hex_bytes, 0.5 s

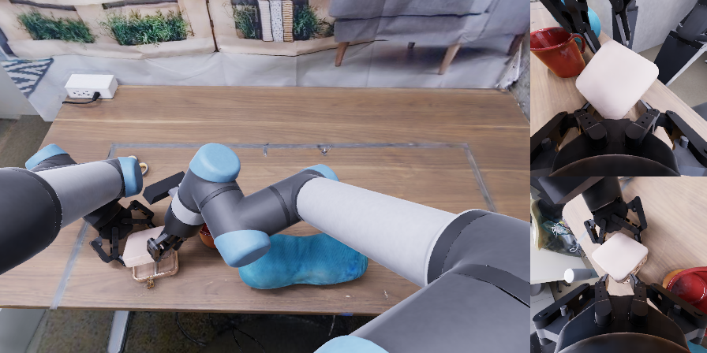R -209 705 316, -46 88 -13, 58 41 71, 42. L -288 781 351, 60 70 -39, -54 -1 -84, 85. Camera 795, 0 81 58, 100 0 0

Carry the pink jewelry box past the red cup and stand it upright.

84D8087C388276F8778147FF7FC7FE800800800001
